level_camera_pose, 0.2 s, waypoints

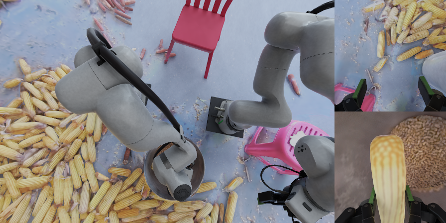R 2 922 -78, -15 95 27, 51 31 -80, 51. L 389 642 -221, -10 89 -44, -98 -1 20, 91. Camera 1145, 0 98 20, 100 0 0
R501730230485595527551531420051 L597660195490589456402499520091

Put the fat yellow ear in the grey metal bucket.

R503751231488596527551529419011
